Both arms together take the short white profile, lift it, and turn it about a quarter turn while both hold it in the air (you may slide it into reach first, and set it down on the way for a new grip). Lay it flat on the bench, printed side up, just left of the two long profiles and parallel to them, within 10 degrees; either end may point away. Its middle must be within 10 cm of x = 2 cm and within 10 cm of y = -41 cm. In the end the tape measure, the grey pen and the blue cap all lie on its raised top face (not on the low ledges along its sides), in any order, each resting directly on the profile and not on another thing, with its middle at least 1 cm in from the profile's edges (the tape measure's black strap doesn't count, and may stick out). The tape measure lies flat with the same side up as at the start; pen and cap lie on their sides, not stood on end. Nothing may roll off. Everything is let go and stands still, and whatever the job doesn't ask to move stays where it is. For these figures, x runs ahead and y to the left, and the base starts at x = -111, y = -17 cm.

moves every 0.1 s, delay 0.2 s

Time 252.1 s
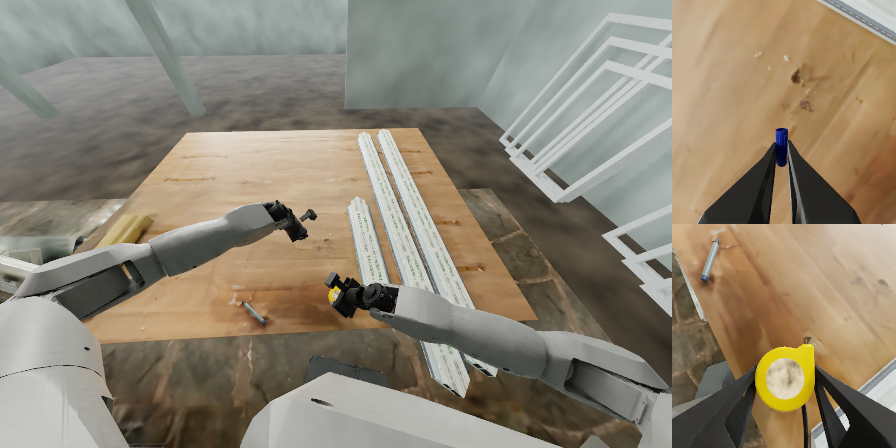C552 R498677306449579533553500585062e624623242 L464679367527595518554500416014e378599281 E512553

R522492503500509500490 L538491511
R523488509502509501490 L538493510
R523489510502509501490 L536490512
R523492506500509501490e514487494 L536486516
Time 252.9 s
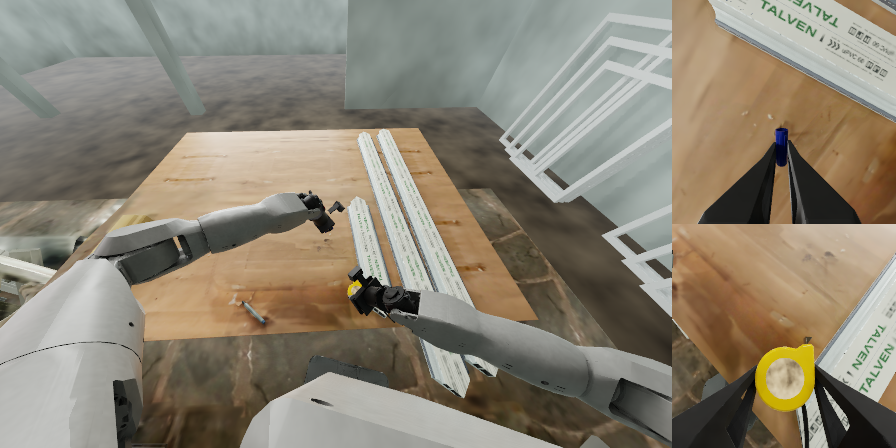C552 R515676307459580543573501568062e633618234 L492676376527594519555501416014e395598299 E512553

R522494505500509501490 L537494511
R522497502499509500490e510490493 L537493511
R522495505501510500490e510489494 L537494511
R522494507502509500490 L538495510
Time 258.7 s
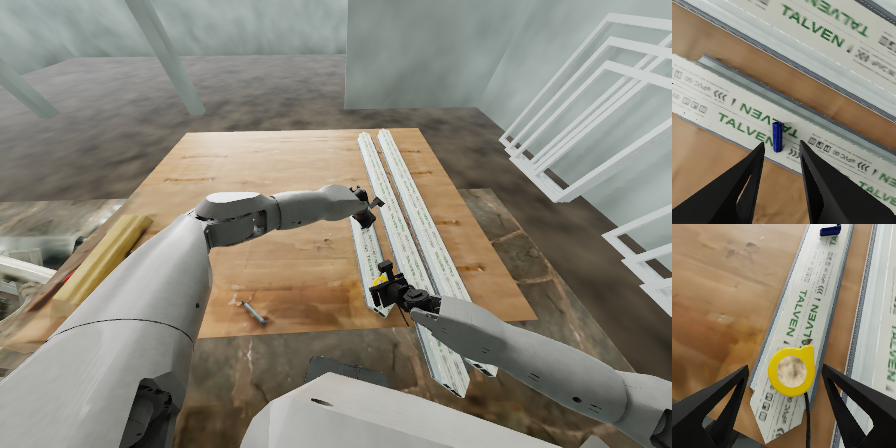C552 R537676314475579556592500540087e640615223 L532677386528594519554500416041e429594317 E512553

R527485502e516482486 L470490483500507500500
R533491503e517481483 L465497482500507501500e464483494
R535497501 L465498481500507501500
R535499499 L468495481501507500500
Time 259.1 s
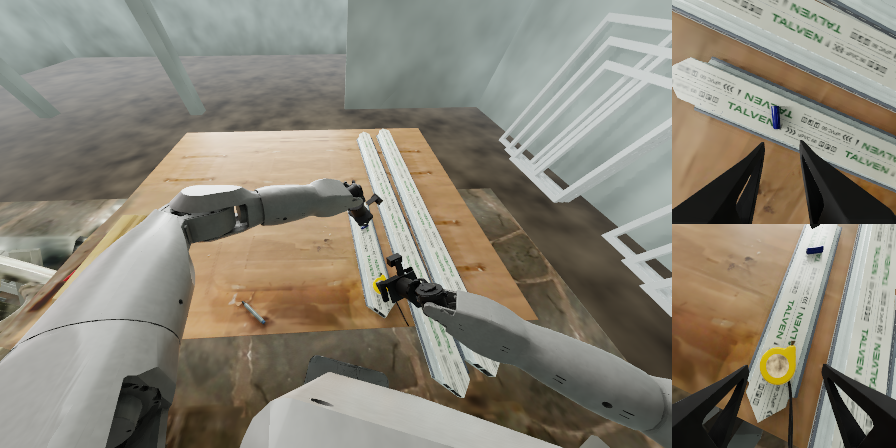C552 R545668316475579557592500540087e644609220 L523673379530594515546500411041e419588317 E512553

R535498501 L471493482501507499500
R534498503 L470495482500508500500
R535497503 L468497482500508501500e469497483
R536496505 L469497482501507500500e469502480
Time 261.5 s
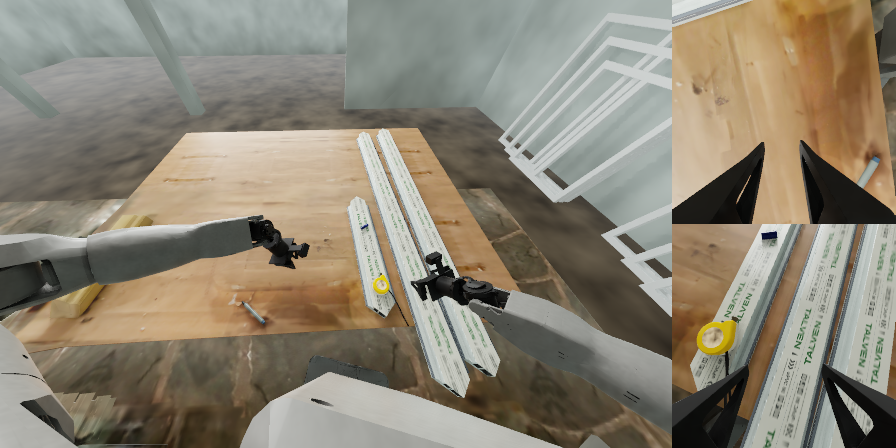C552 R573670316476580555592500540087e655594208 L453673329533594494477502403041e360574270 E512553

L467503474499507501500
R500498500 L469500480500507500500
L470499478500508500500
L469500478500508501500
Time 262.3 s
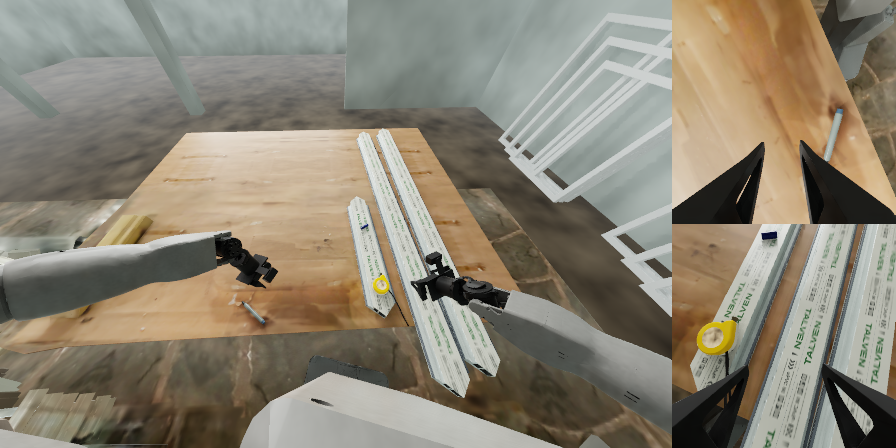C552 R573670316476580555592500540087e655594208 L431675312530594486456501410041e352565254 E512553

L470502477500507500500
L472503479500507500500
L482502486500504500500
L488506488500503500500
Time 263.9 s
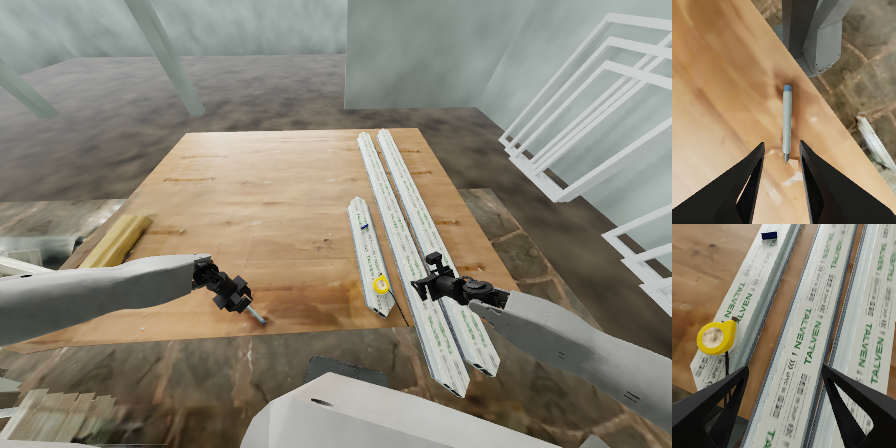C552 R573670316476580555592500540087e655594208 L415685296527594480441500419041e349560246 E512553

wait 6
L500498500
L500498500
L500498500
L500498500
L500498500
L500498500
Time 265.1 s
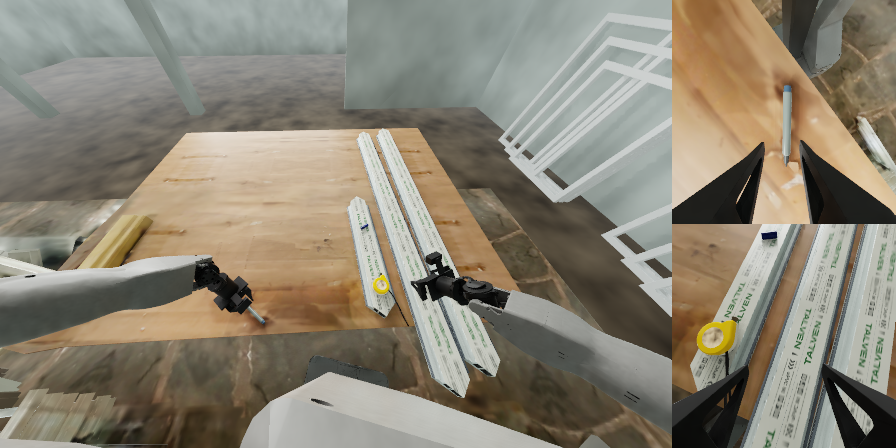C552 R573670316476580555592500540087e655594208 L416686297528594480441500419041e349561247 E512553

hold
L500498500
L500498500
L500498500
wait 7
L504506494500502500500
L506513490
L507513488
L506512491
L505510497
L504509498
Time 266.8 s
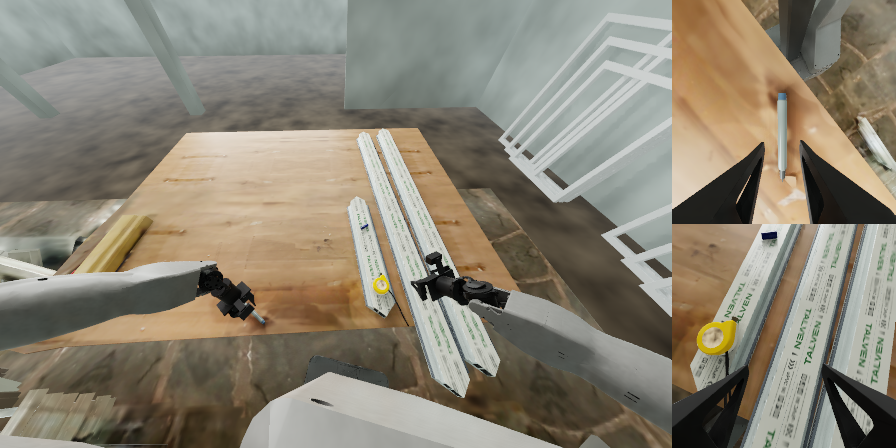C552 R573670316476580555592500540087e655594208 L418691293527594480440500420041e350563248 E512553

L504507497
L502506498
L502506499
L503506499
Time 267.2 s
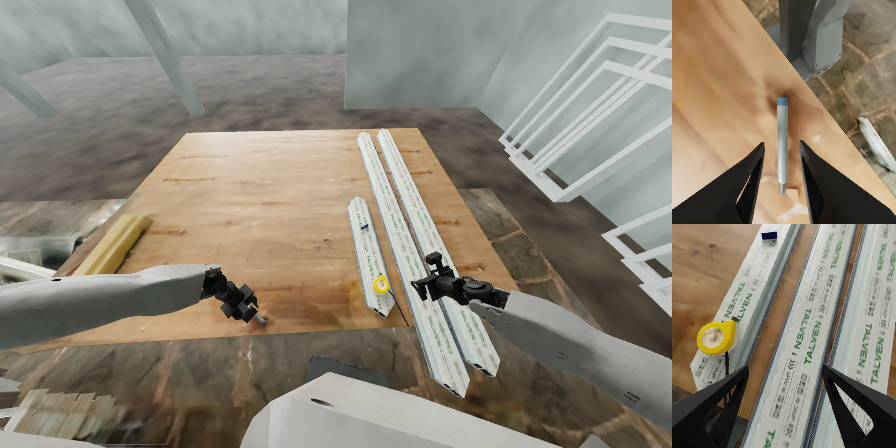C552 R573670316476580555592500540087e655594208 L419694292527594480440500420041e351565250 E512553

L503506498
L502504498500501500460
L500501499500501500460
L500499500500500500474
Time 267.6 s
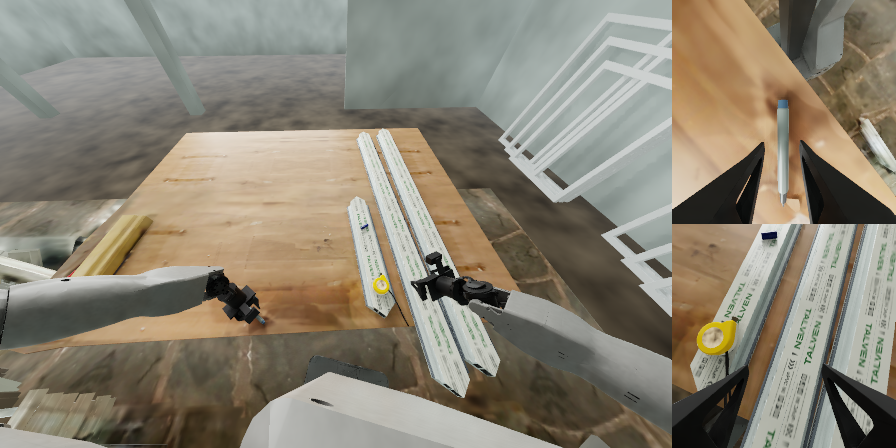C552 R573670316476580555592500540087e655594208 L419697292527594480440500420026e351566251 E512553

L500499500500500500488
L501498500500500500488
L501498500500500500488
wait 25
L500489500
L500479500
L502469501
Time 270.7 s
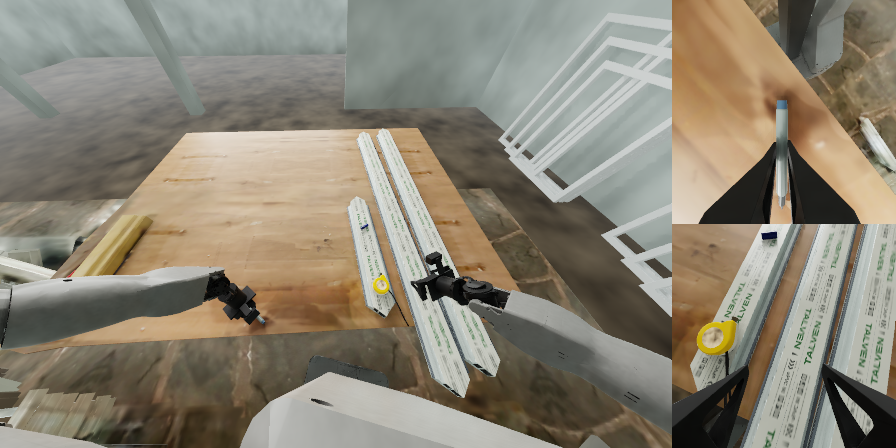C552 R573670316476580555592500540087e655594208 L420696291527594479439499421013e351565250 E512553

L502463506501501500490
L512468511501503500490
L522475514501504500490
L530483516501505499490
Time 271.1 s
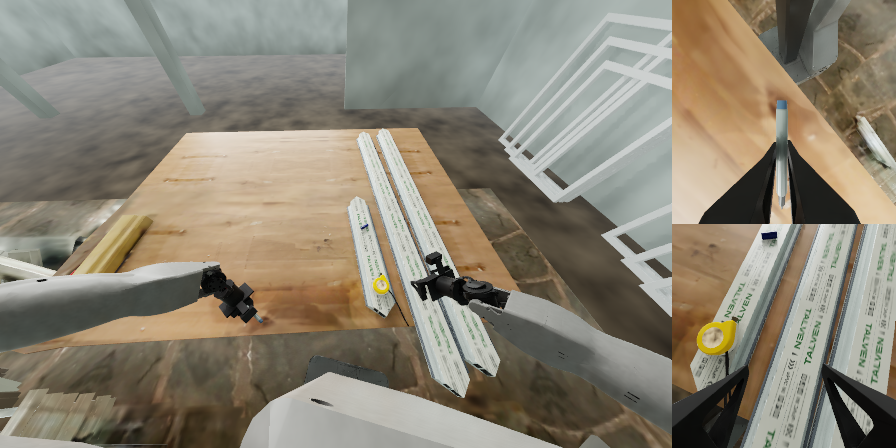C552 R573670316476580555592500540087e655594208 L421685292525594479438499422013e350563249 E512553

L535486517500506498490
L534489517500506499490
L534491517501506499490
L534492517501506499490
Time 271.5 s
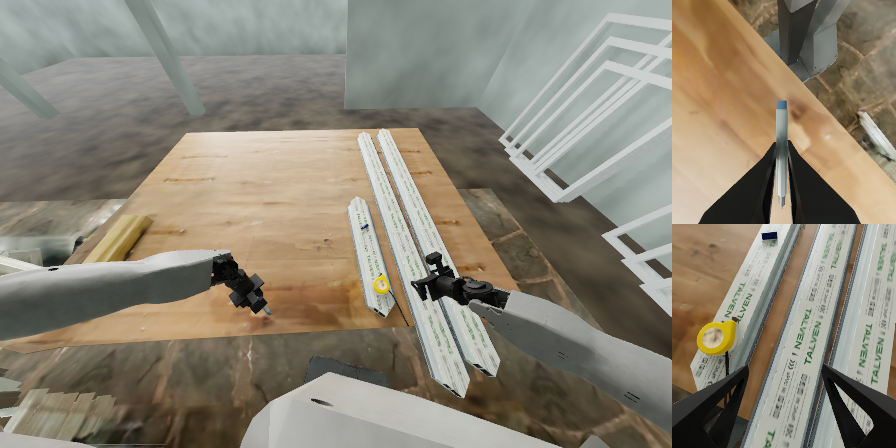C552 R573670316476580555592500540087e655594208 L434680299524594477432499427013e352567255 E512553

L534492517500506499490e512523520
L534493518500506499490e514524521
L535496515499507500490e516527523
L536501510498507500490e519527525
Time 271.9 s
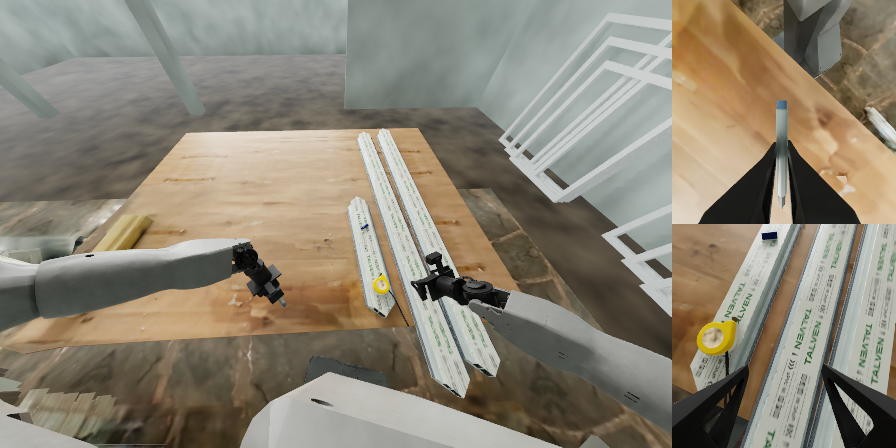C552 R573670316476580555592500540087e655594208 L445676307524594477427502431013e357573262 E512553

L538500510499507499490
L535496514500507500490
L533494520501506500490
L533493522501506499490
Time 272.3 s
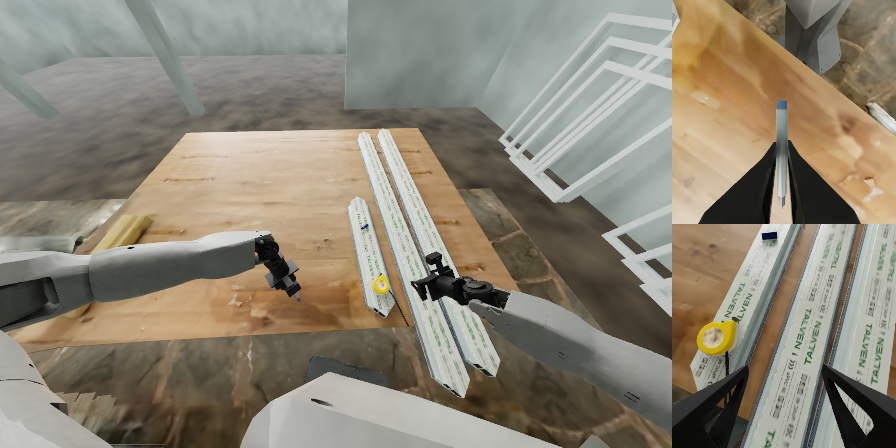C552 R573670316476580555592500540087e655594208 L458677309520594472421498439013e364583271 E512553

L535494519501506499490
L534495518501506499490
L534495518501507499490
L534495519501507500490
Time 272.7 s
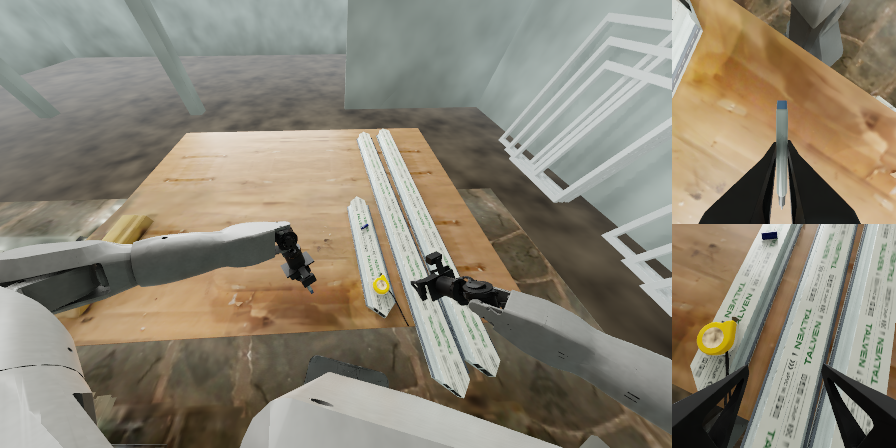C552 R573670316476580555592500540087e655594208 L471676316518594471417499445013e372589281 E512553

L534494519501506500490
L535494519501506499490
L534495519500507499490
L534495518500507499490e531515519
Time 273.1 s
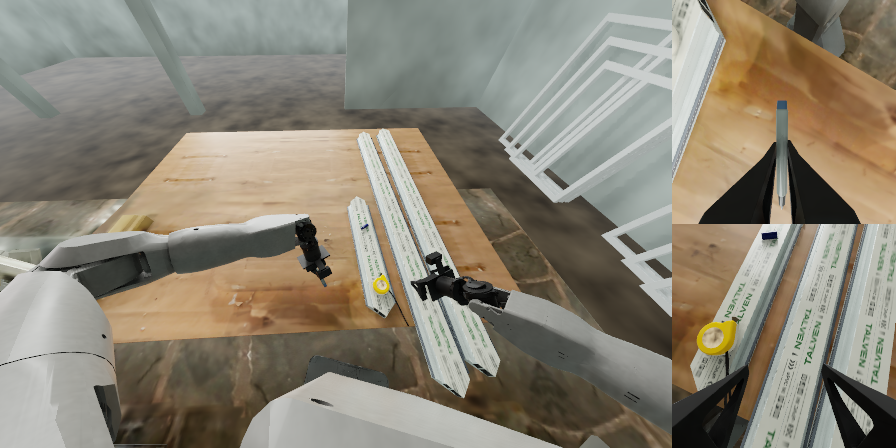C552 R573670316476580555592500540087e655594208 L483676323516594470412499452013e383595290 E512553

L535495518501506499490e532514518
L535497516501506499490
L533499513500507500490
L533498516500507500490
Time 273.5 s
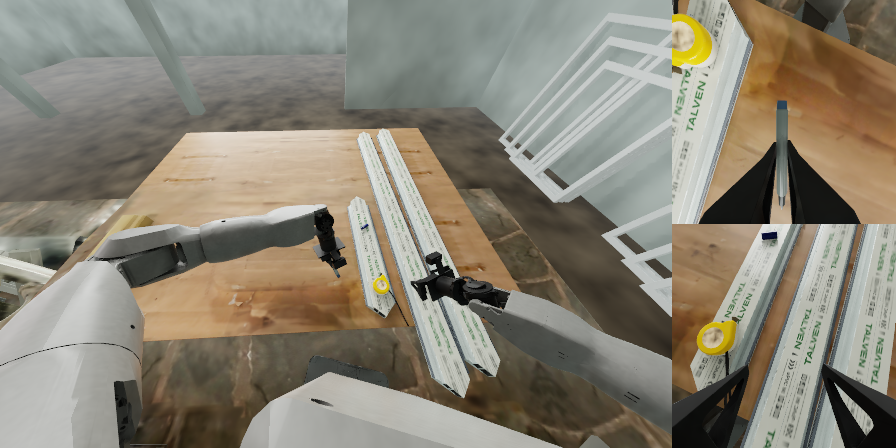C552 R573670316476580555592500540087e655594208 L496674330514594469409500459013e395600297 E512553

L534496518500507500490
L534496518500506499490
L534497516500506499490
L533499515500507500490
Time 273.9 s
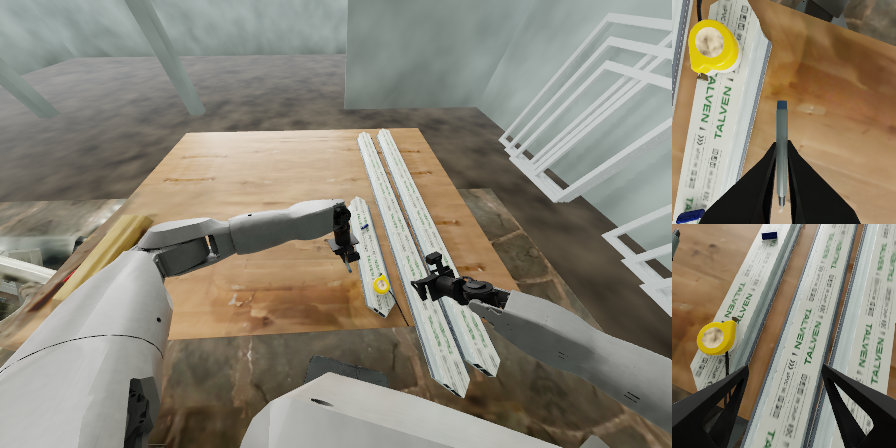C552 R573670316476580555592500540087e655594208 L509675337511594468406500467013e409603304 E512553

L534499516501507500490
L535499516501506500490e538493518
L534500516500506500490e539491517
L533501518500506499490
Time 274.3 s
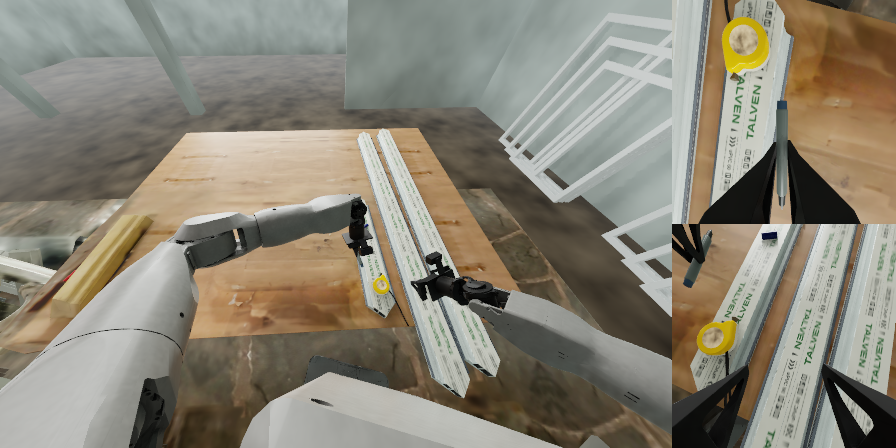C552 R573670316476580555592500540087e655594208 L522677343507594467403499476013e425604311 E512553

L531501517501505499490
L521502509500504499490
L512508504
L506513503500502500490e512497503
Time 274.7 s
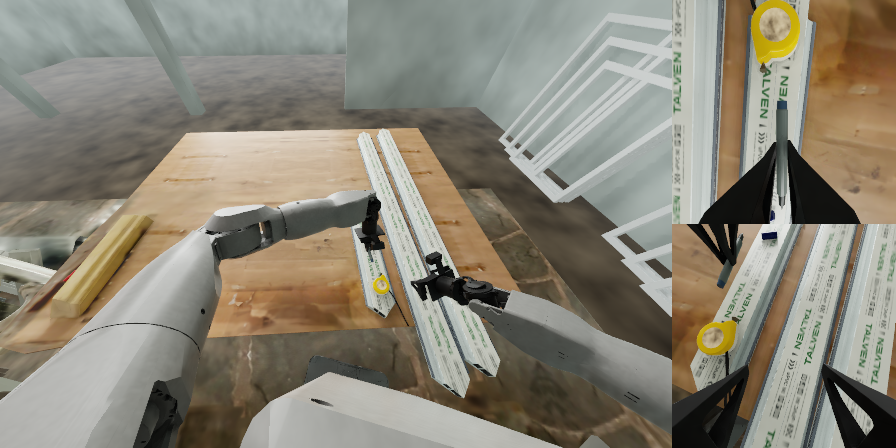C552 R573670316476580555592500540087e655594208 L533678348507594466402501482013e436603314 E512553

L503515503e510496503
L503510502
L506503503
L504503502
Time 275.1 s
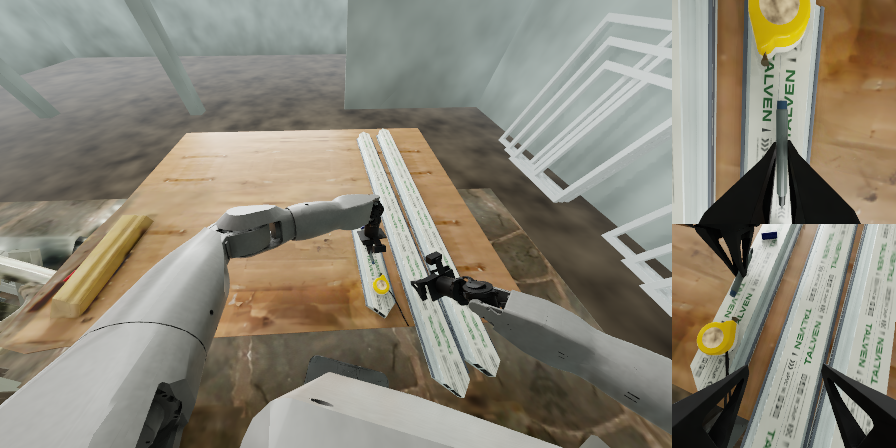C552 R573670316476580555592500540087e655594208 L533684349505594466401499483013e440604315 E512553

L502504501
L500506501
L500504500
L501503499
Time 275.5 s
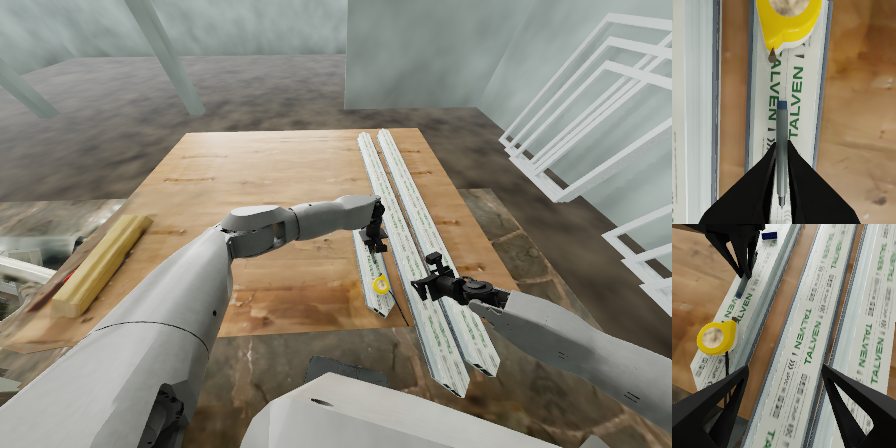C552 R573670316476580555592500540087e655594208 L534685350506594467401500483013e442604314 E512553

L500504500
L500502500500501500530
L499501500500501500530
L500499500500501500524
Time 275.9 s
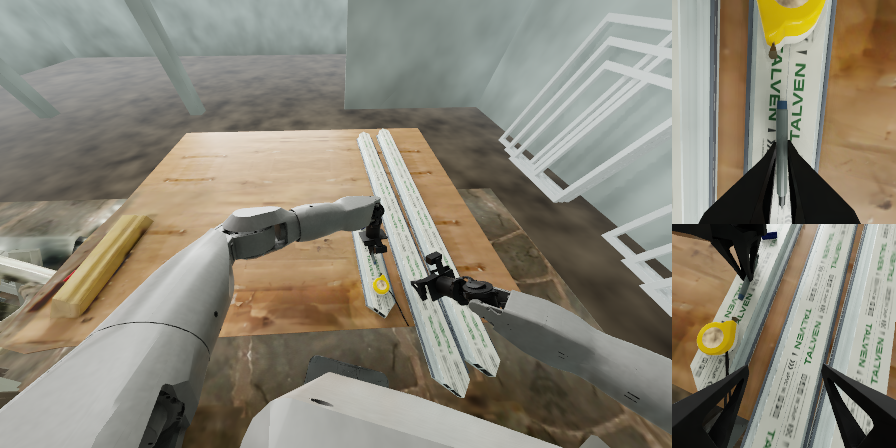C552 R573670316476580555592500540087e655594208 L535687350506594466401500483018e443605314 E512553

L500499500500500500505
hold
hold
hold
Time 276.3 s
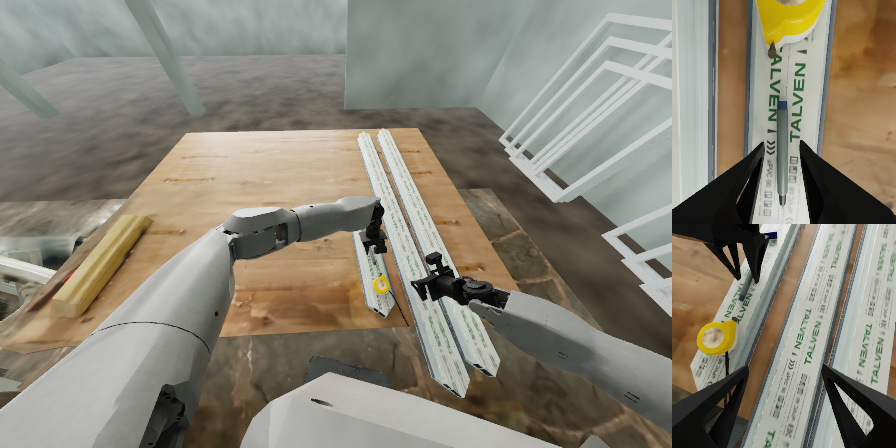C552 R573670316476580555592500540087e655594208 L535687349506594466401500484041e442604315 E512553

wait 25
L500481500
L500463500
L499446503500501500540
L500436510501500499540
L498437514501499499535
L497443514501500500515
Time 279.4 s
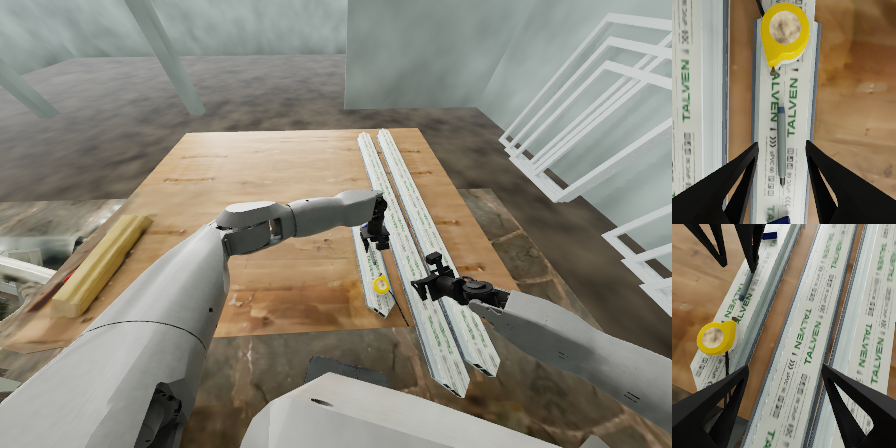C552 R573670316476580555592500540087e655594208 L535671349505594466401500485075e439599317 E512553

L498467509501500500506e496474510
L499487503e498483506
L499497500
L499499498
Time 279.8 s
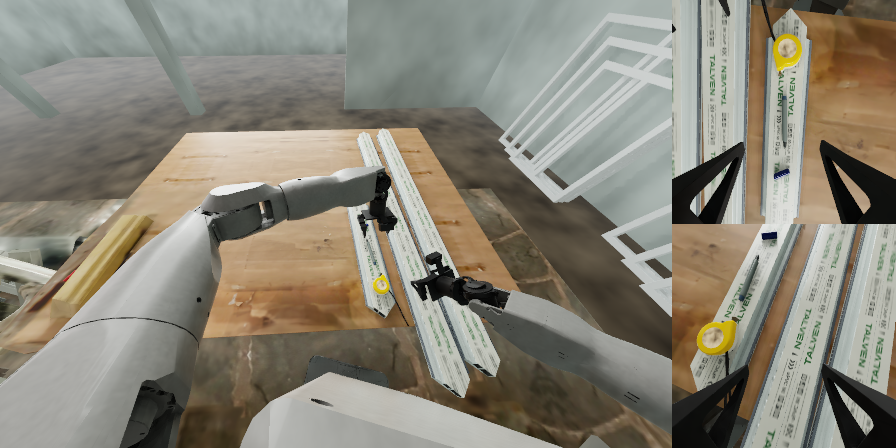C552 R573670316476580555592500540087e655594208 L535656354506594468401501485089e437591320 E512553

L499499498
L499499499
L499499499
L499498499
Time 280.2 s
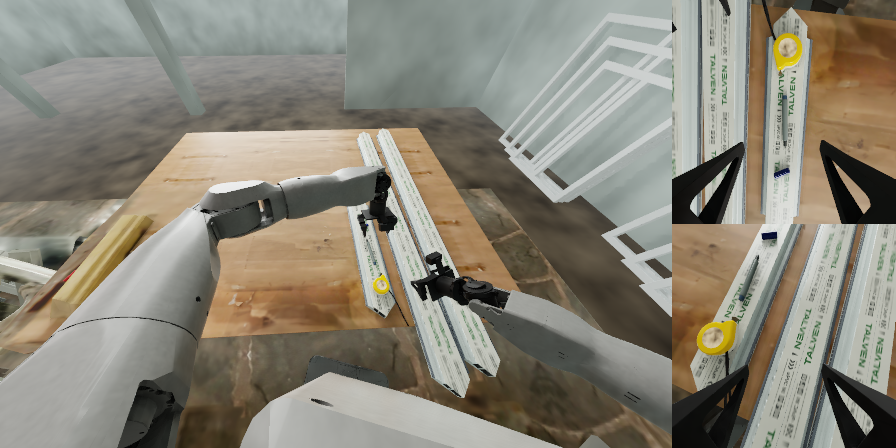C552 R573670316476580555592500540087e655594208 L535657353506594467401501485089e437590321 E512553

L500498499
hold
hold
hold
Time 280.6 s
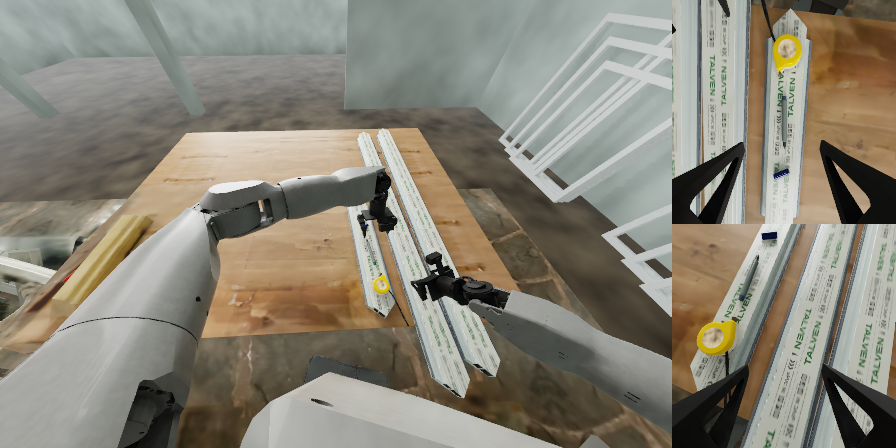C552 R573670316476580555592500540087e655594208 L535657353506594467401501485089e437590321 E512553

hold
hold
hold
hold
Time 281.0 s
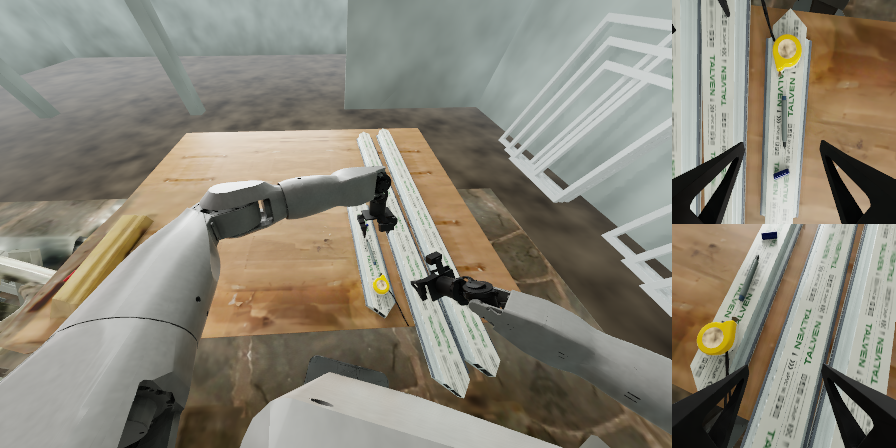C552 R573670316476580555592500540087e655594208 L535657353506594467401501485089e437590321 E512553

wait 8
L500498501
hold
hold
L500498500
done
